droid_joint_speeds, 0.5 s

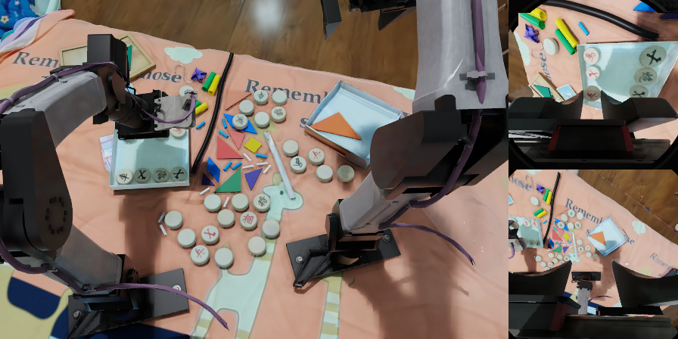R joints -11 86 111 -88 -4 -9, 276 -253 319, 45 -2 -89, -2 -100 1, 87. L joints -11 93 57 -35 16 91, 342 127 70, 26 -33 -91, -92 19 -33, 35. Camera -123 4 716, 43 -11 -90, -24 -97 0

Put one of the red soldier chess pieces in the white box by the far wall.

[0.00, 0.00, 0.00, 0.00, 0.00, 0.00, 0.00, 0.00, 0.00, -0.01, 0.01, 0.00, 0.00, 1.00]
